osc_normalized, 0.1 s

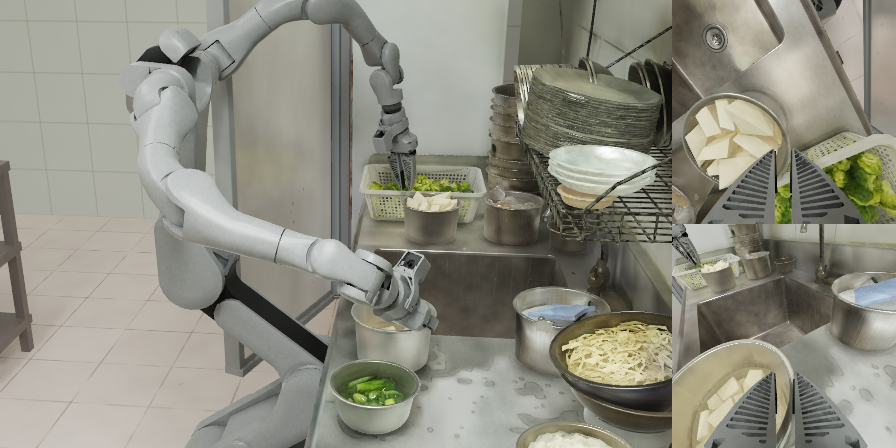R 564 -297 103, 33 72 -61, 86 -50 -13, 22. L 508 500 149, 19 16 -97, -85 52 -9, 18. Camera 528 -1768 851, -9 93 -34, 99 10 0

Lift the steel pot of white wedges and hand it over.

[0.000, 0.003, 0.028, 0.000, 0.000, 0.000, 0.60, 0.002, 0.001, -0.033, 0.000, 0.000, 0.000, 0.71]
